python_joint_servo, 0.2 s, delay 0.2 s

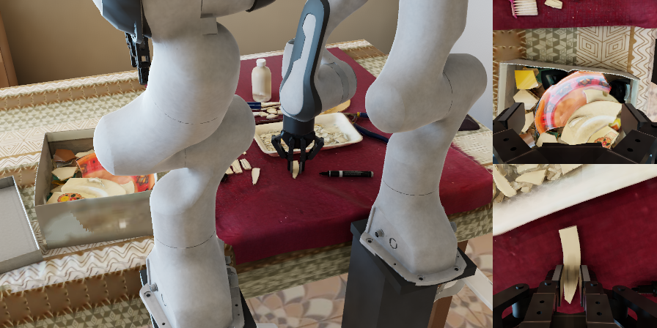R joints 15 8 4 -168 -4 176 1, 306 -120 22, 0 0 -100, -41 -91 0, 15. L joints 1 -41 0 -154 0 113 46, 328 234 317, 0 -1 -100, -100 0 0, 85. Camera -778 377 807, 79 -27 -55, -32 -95 0
right.servo_j([0.268, 0.136, 0.062, -2.928, -0.062, 3.064, 0.023])
right.gripper.move(0.015)
left.servo_j([0.011, -0.722, 0.007, -2.685, -0.004, 1.966, 0.797])
left.gripper.move(0.085)

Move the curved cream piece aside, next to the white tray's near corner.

right.servo_j([0.268, 0.136, 0.061, -2.930, -0.062, 3.069, 0.017])
right.gripper.move(0.003)
left.gripper.move(0.081)
